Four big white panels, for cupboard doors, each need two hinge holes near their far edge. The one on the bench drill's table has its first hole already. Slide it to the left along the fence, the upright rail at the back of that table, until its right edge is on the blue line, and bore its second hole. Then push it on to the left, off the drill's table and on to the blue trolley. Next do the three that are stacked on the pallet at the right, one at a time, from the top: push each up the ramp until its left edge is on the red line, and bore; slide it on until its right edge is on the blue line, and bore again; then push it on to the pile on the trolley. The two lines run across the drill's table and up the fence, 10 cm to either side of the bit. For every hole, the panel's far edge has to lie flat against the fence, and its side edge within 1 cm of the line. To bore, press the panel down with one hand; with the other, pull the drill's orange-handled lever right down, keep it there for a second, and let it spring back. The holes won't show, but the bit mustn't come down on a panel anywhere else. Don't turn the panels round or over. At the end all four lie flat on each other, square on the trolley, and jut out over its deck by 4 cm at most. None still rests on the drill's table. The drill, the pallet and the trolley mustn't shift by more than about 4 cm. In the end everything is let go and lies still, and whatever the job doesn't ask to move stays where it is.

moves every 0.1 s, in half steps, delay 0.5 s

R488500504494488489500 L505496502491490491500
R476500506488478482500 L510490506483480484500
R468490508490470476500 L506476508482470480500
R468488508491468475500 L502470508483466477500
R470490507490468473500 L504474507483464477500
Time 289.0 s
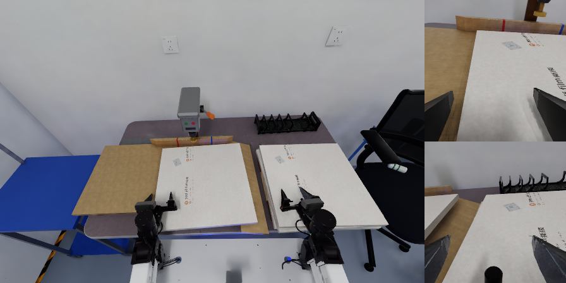C548 R578684343482515597598514516088 L434693344498526597600491505088

R468494508489468474500 L506478506482466475500
R470498507486468474500 L506478506482466475500
R469500505486468474500 L507478505481466476500
R469500505486468474500 L509482504481468476500
R469502505487468475500 L509484504481468476500
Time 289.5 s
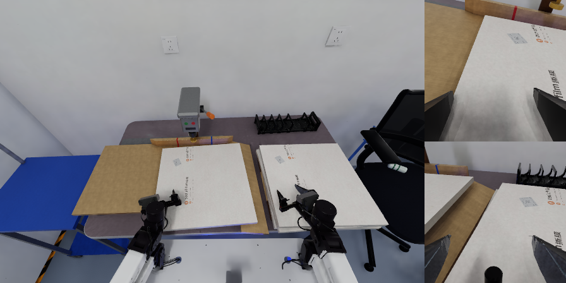C548 R572684345468529590595502533088 L437692345488542590596483521088

R471502504487468475500 L509486504479468477500
R470504503487468475500 L511486503479468477500
R470506503486468474500 L510490502479468477500
R472508503484468474500 L514494501479470477500
R475508504484470474500 L514496501479470477500
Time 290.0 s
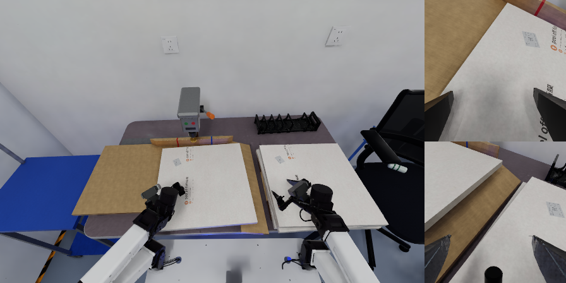C548 R565684347455547576583489555088 L440689346476560577584473547088

R476510502484470474500 L514496501477470478500
R476512502484470474500 L514500501477470478500
R477512503484470474500 L514502501476470476500
R477514503484470474500 L514504501476470476500
R478516501484470474500 L516504500477470478500
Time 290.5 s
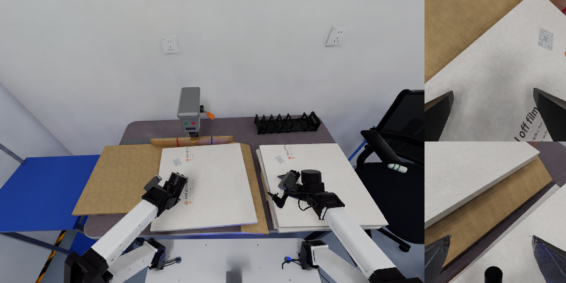C548 R558685349449565556563483576088 L443688348471576558565471570088

R478516501484470474500 L516506500475472479500
R478516501484470474500 L516506500475470479500
R479516500482470475500 L516508500475470479500
R479518500482470475500 L516510500475470479500
R489512497487480484500 L511504499484482488500
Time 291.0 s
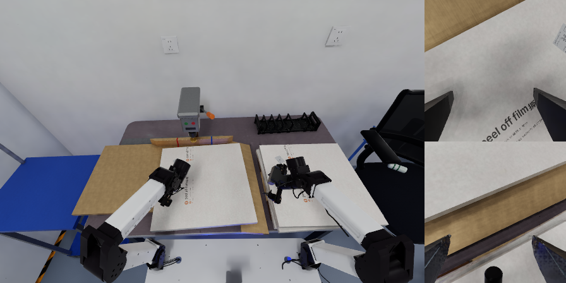C548 R552687351453581535539483591088 L446689349475590536542476588088

R491510496488482486500 L510504497487484489500
R487508498487482484500 L509502500484482488500
R486512499487482484500 L509504500484482488500
R495510496490488490500 L505502497489488492500
R495508496493488490500 L505500497490490494500
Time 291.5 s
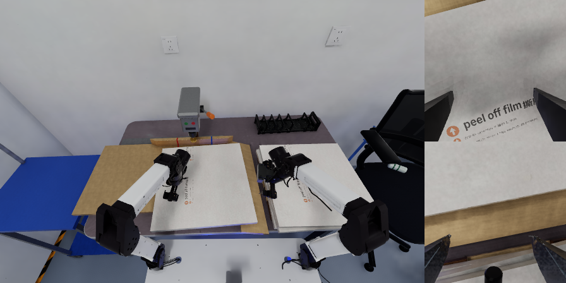C548 R547690352463592517515488598088 L450691351485597517519487597088

R491508496490486490500 L506502499487488493500
R489510497489484488500 L509502500485484490500
R491510496489486488500 L508502498485484490500
R496506493491492491500 L504500495490490494500
R501504493494496497500 L502498495493496499500
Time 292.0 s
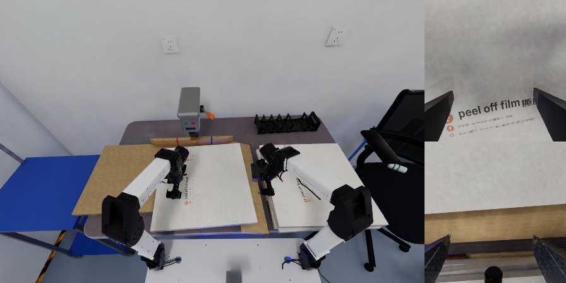C548 R544692353473596505501495600088 L452692351493600506506494600088

R502504495 L500496496
R500504496 L498498496
R500504496 L498498496
R500504496 L498498496
R501504497 L500498496
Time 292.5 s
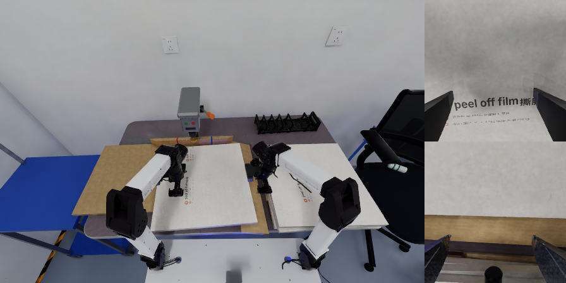C548 R542693354480598499491499600088 L454693352499600499497501600088

R500502496 L500498496
L498498496
L498498496
L498498496
L498498496
L498498496
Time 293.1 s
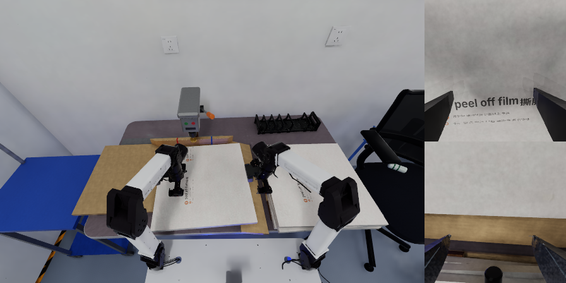C548 R542693353480598498490500600088 L454693352499600498497502600088

L498498496
hold
hold
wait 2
R501530502
R501560502
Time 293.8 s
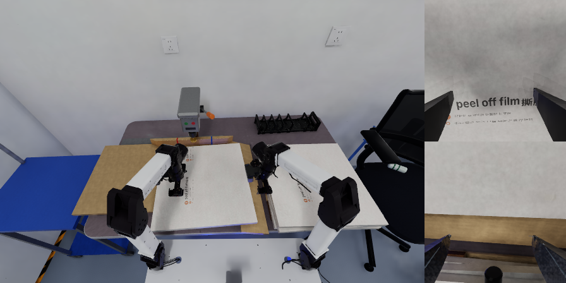C548 R542693353480598497490501600088 L454693351499600497497503600088

R499550503
R472518508
R450498508504502500500
R438496506
R439498505
R415496507501502506500
R387494508500502518500
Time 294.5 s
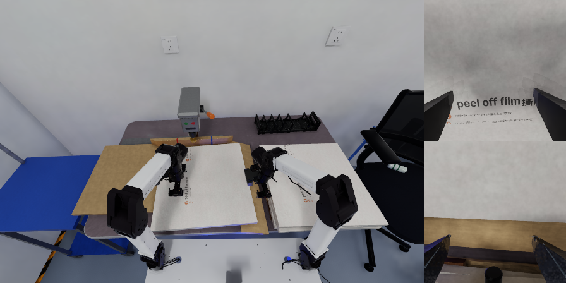C548 R542701352480598496491503600088 L454693351499600497496503600088

R378492509502502524500
R378492509502502524500
R381492511500502521500
R383492510500502521500
R383492510501502520500
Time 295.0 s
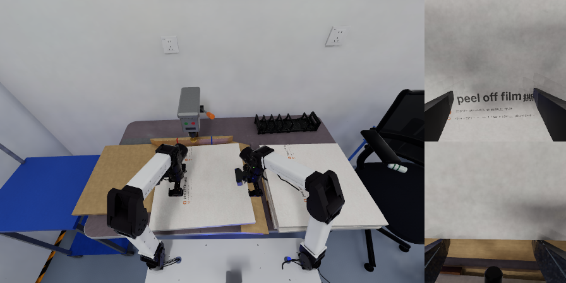C548 R534701354491600497494502600088 L454693351499600497496503600088

R384492512500502518500
R389494514500500518500
R413494508500500518500
R426496506500498516500
R430494505499498514500
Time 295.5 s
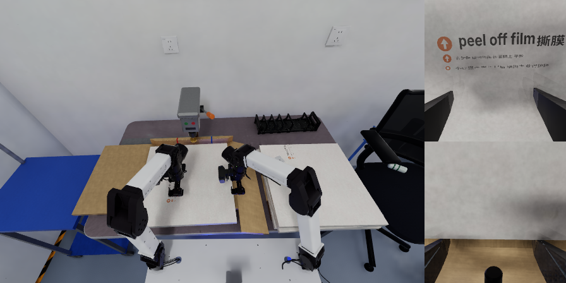C548 R516701357489599498496501600088 L454693351499600497496503600088

R429496506501498515500
R428496505502498517500
R432496504502498517500
R437496502502498517500
R442496502502496517500
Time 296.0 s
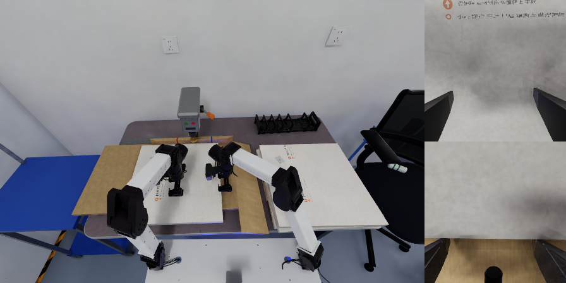C548 R503701360489599498497502600088 L454693351499600497496503600088

R442498502502496517500
R439498501502496517500
R441498500502496517500
R444498498500496518500
R451498497500496518500
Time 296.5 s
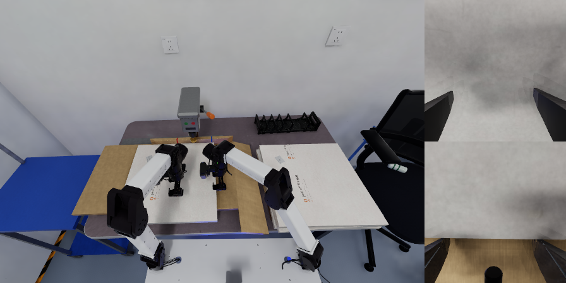C548 R497701361489599498497502600088 L454693351499600497496503600088

R454498495500496518500
R454498495500496518500
R454498495500496518500
R454498495500496518500
R454498495500496518500
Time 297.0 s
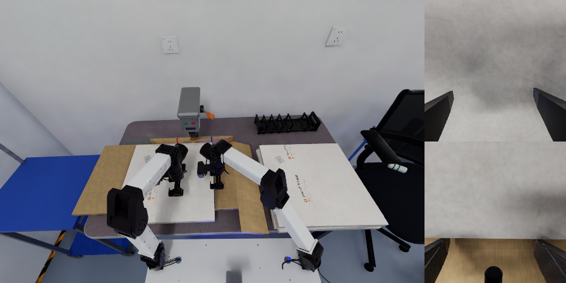C548 R494701362489599498497501600088 L454693351499600497496503600088

R454498495500496518500
R474476498507504526500 L500522500
R495454498513510536500 L500544500
R500446504513512534500 L501544502
R503436519516514530493 L502532504
R512438523516518526493 L501532502
R508448519513516520500 L501532502
R501438522515516524490 L503530501
R501436522515518524490 L502528499
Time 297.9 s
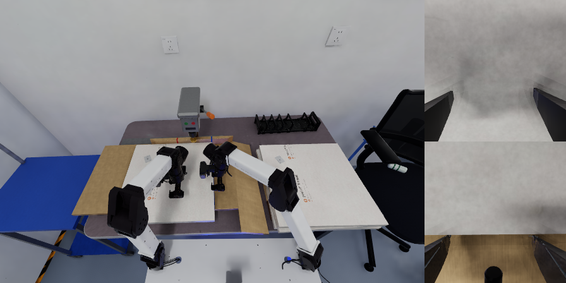C548 R494699360480598500499499600088 L454697351499600496496504600088

R502438521514516522495 L502528499
R502434524515516524491 L502526499
R503432523515518524491 L502526499
R503438523513516520495 L502528499
R502432524514516522490 L502528499
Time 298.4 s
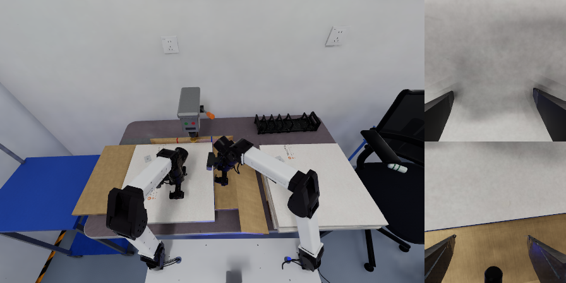C548 R497683364461591515513489599075 L454698351499600499496501600087

R504430525515518524490 L502528499
R503436523514516522495 L502528499
R503430523515518524490 L502528499
R505428527516520526491 L502526499
R506434524516518521495 L502528499
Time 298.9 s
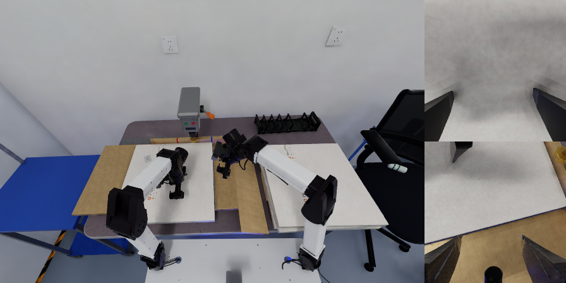C548 R498670367450582528525483595064 L454698351499600499496501600087

R507430526517518523490 L502528499
R508426528515520524491 L502526499
R508432528516518521495 L502528499
R508428528517520523490 L502528499
R510422527518522525491 L502526499
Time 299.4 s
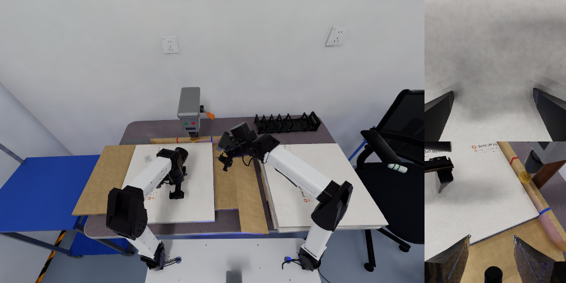C548 R500654372441569542540480589046 L454698351499600499496501600087

R510430524515518524495 L502526499
R510426524515518524490 L502528499
R511420528516520526491 L502528499
R509428525517520523495 L502528499
R504426529519522526490 L502528499
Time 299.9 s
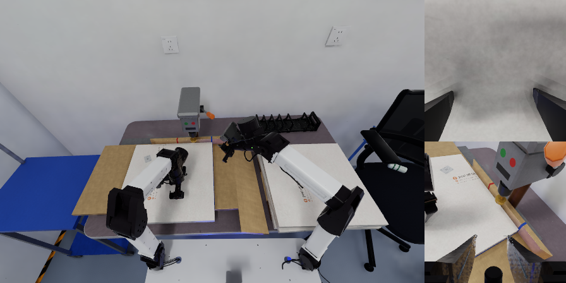C548 R501641376437555555554479582031 L454698351499600499496501600087

R497424538519524531491 L502526499
R483426550521526534495 L502528499
R474438557521526534500 L502528499
R465458562520526533500 L502526499
R460468565520526533500 L502526499
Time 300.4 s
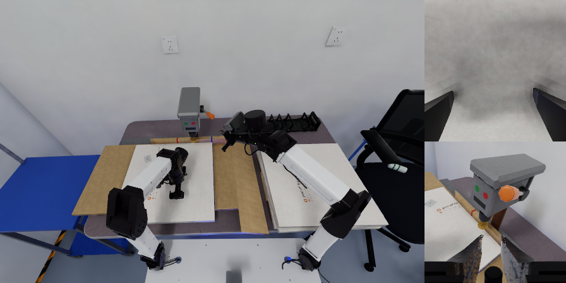C548 R502626381437538567566482573017 L454698351499600499496501600087

R471472547516520526500 L502528499
R470474546515518524500 L502528499
R465470553517520527500 L502528499
R468480546513518525500 L502526499
R487522518506512515500 L502526499
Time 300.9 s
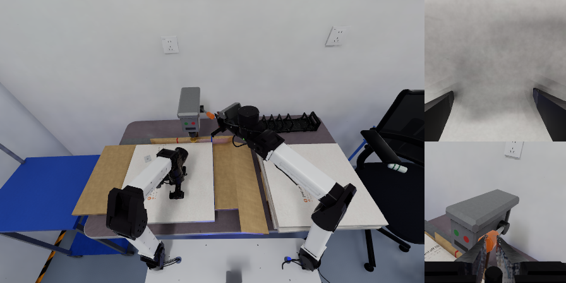C548 R497616391442516580579488560010 L454698351499600499496501600087

R504546495505508509500 L502528499
R507528492504506507500 L502528499
R504548495 L502526499
R504574491 L502528499
R503564496496504497500 L502528499
